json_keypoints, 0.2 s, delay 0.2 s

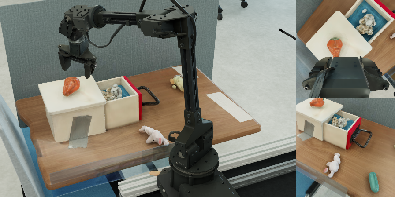R 327 164 191, 25 -2 -97, -65 -74 -15, 55. Camera -651 341 725, 79 -29 -53, -34 -94 1
{"arm": {"points": [296.8, 166.8, 307.1, 351.3, 192.1, 196.6, 302.0, 136.3, 185.2]}}

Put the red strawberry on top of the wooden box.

{"arm": {"points": [287.8, 162.8, 311.8, 342.4, 189.7, 201.6, 292.8, 133.5, 189.5]}}
